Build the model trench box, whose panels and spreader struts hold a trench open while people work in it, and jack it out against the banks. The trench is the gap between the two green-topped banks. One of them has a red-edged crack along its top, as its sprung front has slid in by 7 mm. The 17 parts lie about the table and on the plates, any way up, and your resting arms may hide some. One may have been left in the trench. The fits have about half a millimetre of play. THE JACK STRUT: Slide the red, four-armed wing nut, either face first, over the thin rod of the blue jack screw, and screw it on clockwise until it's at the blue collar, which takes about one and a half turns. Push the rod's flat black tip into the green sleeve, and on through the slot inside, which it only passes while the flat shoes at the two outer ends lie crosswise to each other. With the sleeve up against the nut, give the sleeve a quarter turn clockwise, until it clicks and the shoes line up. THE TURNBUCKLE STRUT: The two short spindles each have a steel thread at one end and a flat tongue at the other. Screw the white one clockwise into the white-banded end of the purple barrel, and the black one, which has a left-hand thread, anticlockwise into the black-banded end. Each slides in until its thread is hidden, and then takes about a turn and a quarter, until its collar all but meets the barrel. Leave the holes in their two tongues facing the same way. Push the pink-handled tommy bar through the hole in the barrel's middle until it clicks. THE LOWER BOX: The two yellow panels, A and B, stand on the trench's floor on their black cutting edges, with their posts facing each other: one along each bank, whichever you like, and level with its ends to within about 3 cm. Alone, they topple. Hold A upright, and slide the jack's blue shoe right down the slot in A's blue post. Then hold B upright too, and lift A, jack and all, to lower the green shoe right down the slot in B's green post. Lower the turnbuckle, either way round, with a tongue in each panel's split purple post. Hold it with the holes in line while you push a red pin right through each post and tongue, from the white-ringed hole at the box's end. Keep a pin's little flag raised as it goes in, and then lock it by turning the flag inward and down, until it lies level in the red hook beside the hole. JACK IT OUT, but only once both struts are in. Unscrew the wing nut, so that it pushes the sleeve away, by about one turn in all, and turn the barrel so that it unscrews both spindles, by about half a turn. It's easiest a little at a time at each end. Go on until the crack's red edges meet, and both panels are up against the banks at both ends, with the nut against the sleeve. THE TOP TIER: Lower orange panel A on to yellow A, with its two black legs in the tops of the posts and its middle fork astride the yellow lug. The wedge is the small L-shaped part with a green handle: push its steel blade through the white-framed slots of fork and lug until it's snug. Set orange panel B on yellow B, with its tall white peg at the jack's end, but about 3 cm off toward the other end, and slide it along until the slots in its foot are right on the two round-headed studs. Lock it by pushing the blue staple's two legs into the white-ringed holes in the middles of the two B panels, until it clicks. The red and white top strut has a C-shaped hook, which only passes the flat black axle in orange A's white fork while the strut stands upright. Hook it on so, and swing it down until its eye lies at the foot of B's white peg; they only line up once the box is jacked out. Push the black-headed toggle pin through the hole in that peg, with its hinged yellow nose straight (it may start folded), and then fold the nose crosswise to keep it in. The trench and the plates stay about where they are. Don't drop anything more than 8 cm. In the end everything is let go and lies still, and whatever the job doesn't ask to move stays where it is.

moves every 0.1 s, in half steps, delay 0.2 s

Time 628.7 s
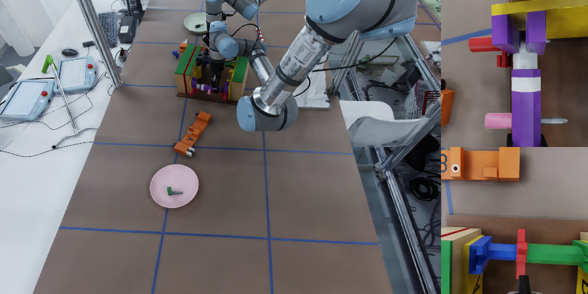C555 R493725564500600500598500480000 L495745514496598481521520596031

L504500508
L504500508
L504500506
L502500506
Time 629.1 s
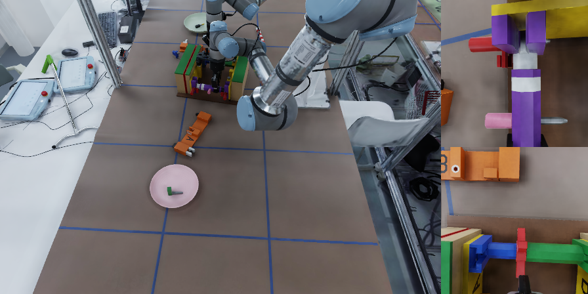C555 R493725564500600500598500480000 L495745515495598481521520596031

L502500506
L502500506
L502500504
R500502502 L502500504
R500502504 L502500504
R500504506 L502500504
R500504506 L502500504
R500504508 L502500504
R500502508 L502500504
R500502508 L502500504
R502502508 L502500504
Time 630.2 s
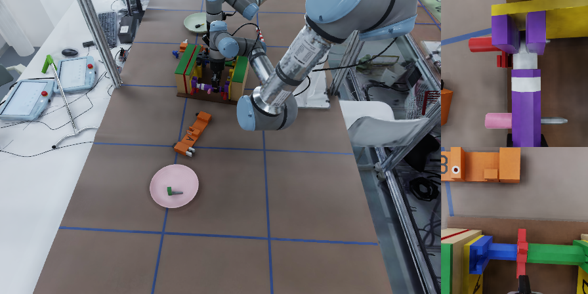C555 R493725565500600500598500480000 L495745515495598481521520596031

R502502508 L502500504
R502504508 L502500504
R502504508 L502500504
R500504508500502500500 L502500504
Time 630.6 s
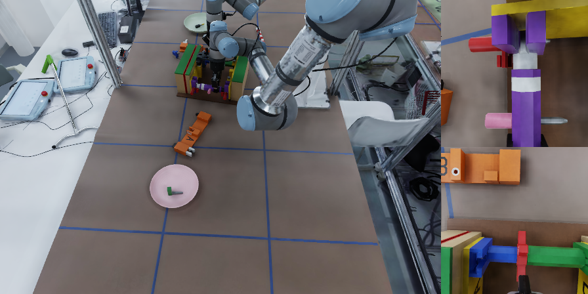C555 R493726566500600500598500480001 L495745515495598481521520596031

R500502506 L502500504
R500502506 L502500504
R500502506 L502500504
R502502508 L502500504
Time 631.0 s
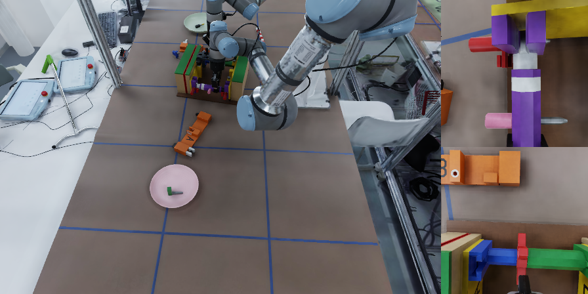C555 R493726567500600500598500480000 L495745515495598481521520596031

R502504508 L502500504
R502504508 L502500504
R502504508 L502500504
R500502508 L502500504
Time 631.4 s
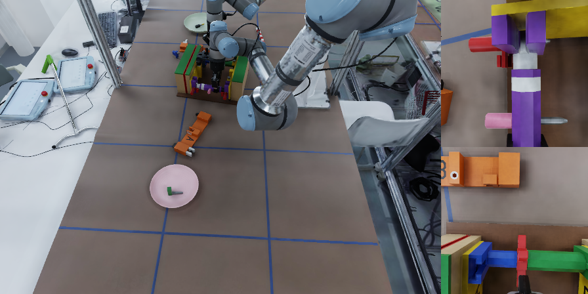C555 R493726568500600500598500479000 L495745515495598481521520596031

R500502508 L502500504
R500502506 L502500504
R500502506 L502500504
R502502506 L502500504
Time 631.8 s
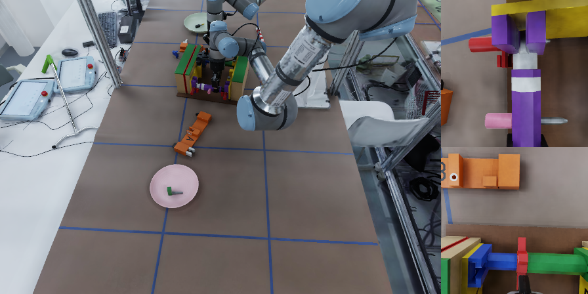C555 R493727569500600500598500479000 L495745515495598481521520596031

R502502508 L502500504
R502502508 L502500504
R502504508 L502500504
R502504508 L502500504
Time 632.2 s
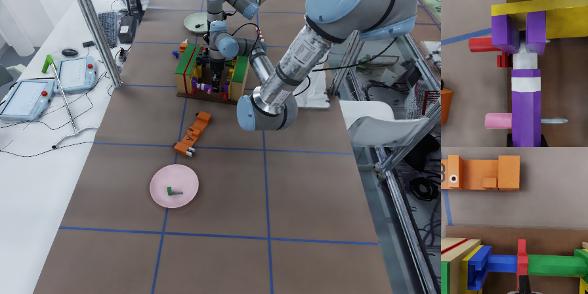C555 R493727570500600500598500479000 L495745515495598481521520596031

R502504508 L502500504
R500502508 L502500504
R500502508 L502500504
R500502508 L502500504
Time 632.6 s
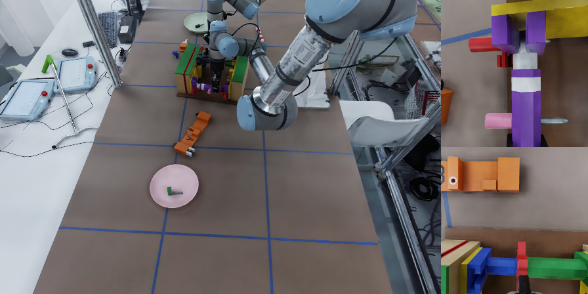C555 R494727570500600500598500479000 L495745515495598481521520596031

R502502506 L502500504
R502504506 L502500504
R502504506 L502500504
R502504508 L502500504
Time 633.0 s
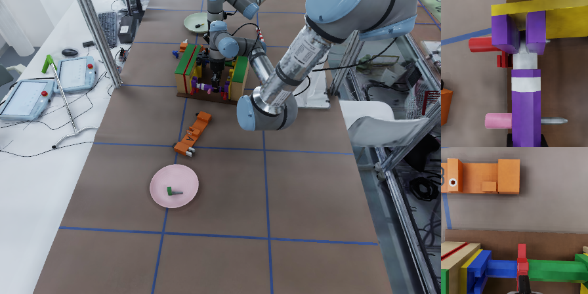C555 R494728571500600500598500479000 L495745515495598481521520596031

R502504508 L502500504
R502502508 L502500504
R502502508 L502500504
R502502508 L502500504
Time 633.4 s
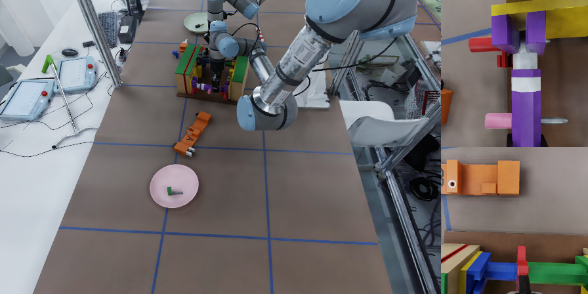C555 R494728572500600500598500479000 L495745515495598481521520596031

R502502508 L502500504
R502504508 L502500504
R500504508 L502500504
R500502506 L502500504
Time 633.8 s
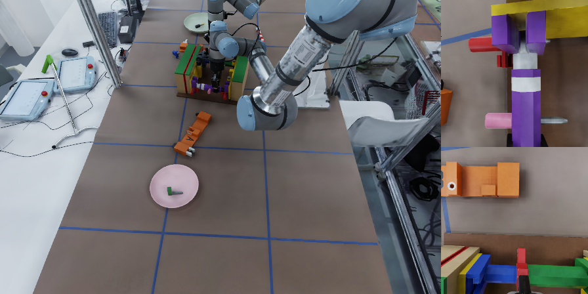C555 R494729573500600500598500479001 L495745515495598481521520596031

R500502506 L502500504
R502502506 L502500504
R502502506 L502500504
R502502506 L502500504
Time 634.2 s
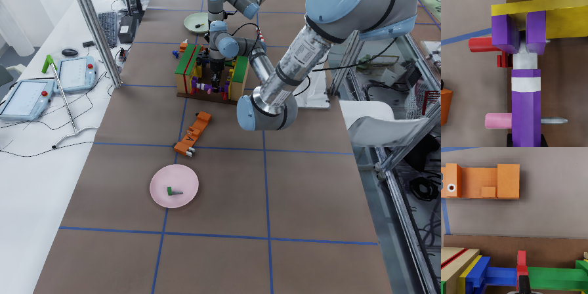C555 R494729574500600500598500479000 L495745515495598481521520596031

R502504508 L502500504
R502504508 L502500504
R502504508 L502500504
R500502508 L502500504
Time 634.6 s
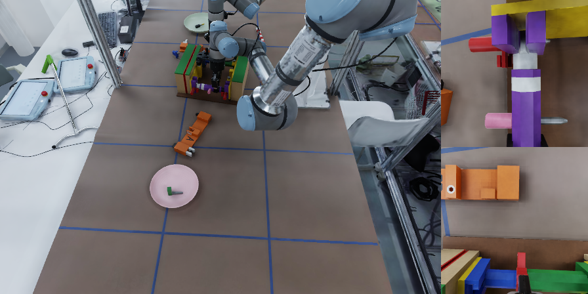C555 R495729575500600500598500479000 L495745515495598481521520596031

R500502508 L502500504
R500502508 L502500504
R502502506 L502500504
R502502506 L502500504
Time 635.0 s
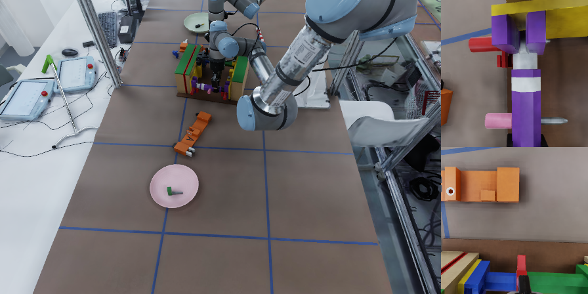C555 R495730576500600500598500479001 L495745515495598481521520596031

R502504506 L502500504
R502504508 L502500504
R502504508 L502500504
R502504508 L502500504
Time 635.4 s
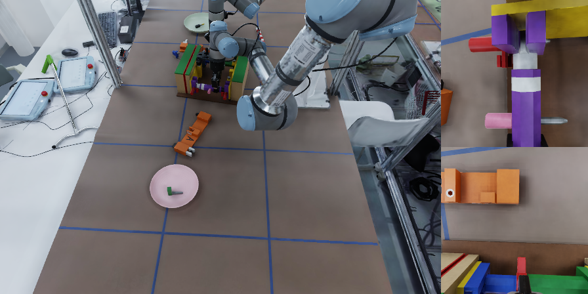C555 R495730577500600500598500479000 L495745515495598481521520596031

R502502508 L502500504
R502502508 L502500504
R500502508 L502500504
R500502508 L502500504
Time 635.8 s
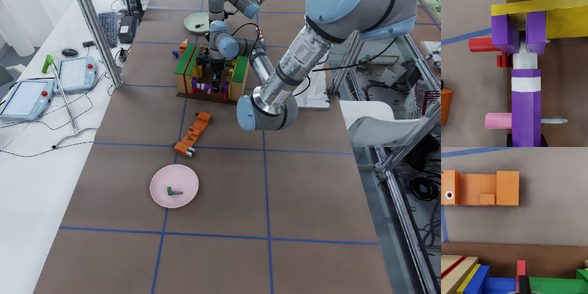C555 R495730578500600500598500479000 L495745515495598481521520596031

R500504506 L502500504
R502502506 L502500504
R502504506 L502500504
R502504504 L502500504
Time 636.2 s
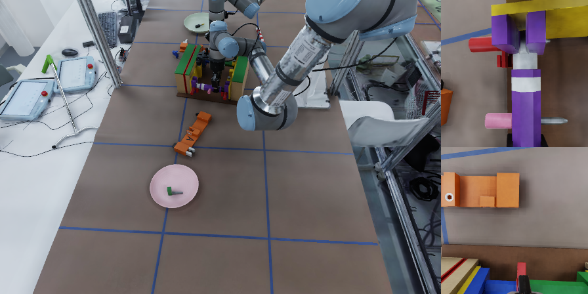C555 R495731578500600500598500479000 L495745515495598481521520596031

R502506504 L502500504
R502506504 L502500504
R502506504 L502500504
R502508506 L502500504
